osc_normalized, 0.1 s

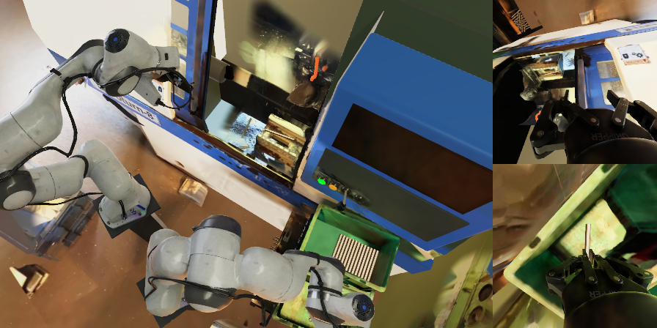R 377 -617 102, -8 2 -100, 17 99 1, 11. L 380 273 477, 44 7 -90, -21 98 -2, 88. Camera 135 -458 1417, 24 34 -91, 82 -58 0

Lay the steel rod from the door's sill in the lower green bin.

[0.004, -0.010, -0.057, 0.002, 0.001, 0.015, 0.99, 0.000, 0.000, 0.000, 0.000, 0.000, 0.000, -1.00]
